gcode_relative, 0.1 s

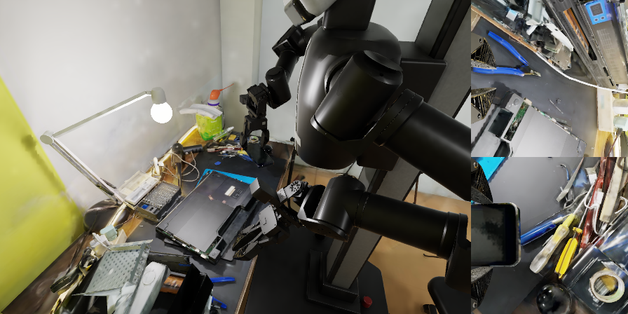R 259 -206 87, 1 0 -100, -78 -62 0, 73. L 190 303 100, 63 35 -69, 36 -92 -14, 22. Camera 85 662 717, 23 -76 -61, -96 -29 0

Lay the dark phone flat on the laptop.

T1 G91 G1 X6.8 Y16.2 Z-0.2 A0.2 B-0.2 C0.8 S32.1
T2 G91 G1 X0.0 Y0.0 Z0.0 A0.0 B0.0 C0.0 S22.7
